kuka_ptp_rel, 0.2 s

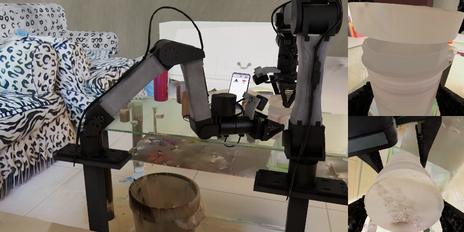R joints 10 96 80 -71 0 -98, 310 -226 126, 6 1 -100, 95 30 6, 85. L joints -58 140 61 77 0 1, 300 -207 46, 52 -85 -4, -85 -53 0, 78. Camera -756 -209 412, 90 29 -32, 31 -95 0

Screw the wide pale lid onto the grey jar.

R: PTP_REL {A1 -0.02, A2 1.07, A3 -0.09, A4 0.02, A5 0.12, A6 -0.05}
R: GRIP(44.8)
L: GRIP(37.2)
